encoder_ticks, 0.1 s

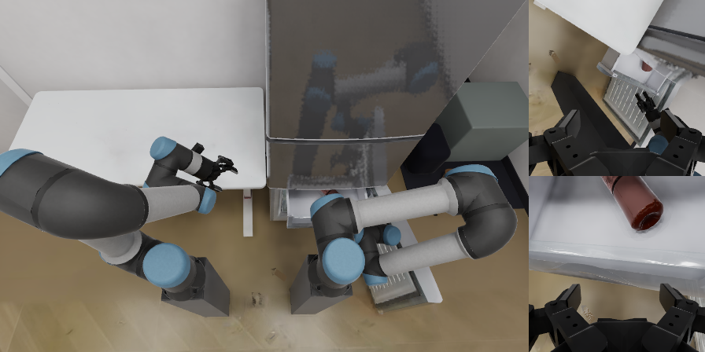R joints -265 -16 145 -201 -61 -97, 270 -417 248, 46 31 -83, 19 -95 -25, 85. L joints -204 -90 149 -167 -125 -59, 327 102 598, 1 -62 -78, 49 -68 55, 85. Camera -191 -20 1560, 49 -1 -87, -2 -100 0
-970,1863,3700,-239,1354,942,85,-267,1020,3746,146,631,1378,85

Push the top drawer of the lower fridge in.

-940,1885,3688,-286,1378,963,85,-267,1020,3746,146,631,1378,85
